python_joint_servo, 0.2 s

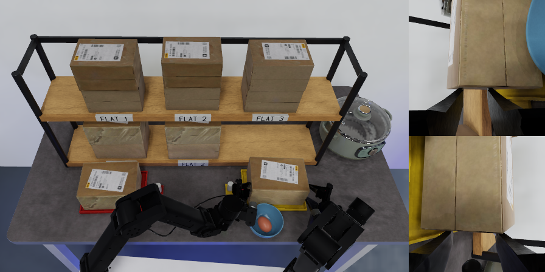R joints -48 81 27 0 -65 -130, 288 -392 86, 83 41 -38, 42 -1 91, 50. L joints -68 123 69 39 -34 72, 295 -180 98, 79 -54 -27, -34 -1 -94, 28. Camera -246 -16 1084, 61 -1 -79, 2 -100 2
right.servo_j([-0.834, 1.407, 0.475, 0.005, -1.141, -2.273])
right.gripper.move(0.050)
left.servo_j([-1.184, 2.145, 1.197, 0.676, -0.599, 1.262])
left.gripper.move(0.028)

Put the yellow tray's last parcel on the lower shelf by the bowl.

right.servo_j([-0.815, 1.405, 0.473, -0.039, -1.279, -2.282])
left.servo_j([-1.202, 2.139, 1.205, 0.693, -0.492, 1.264])
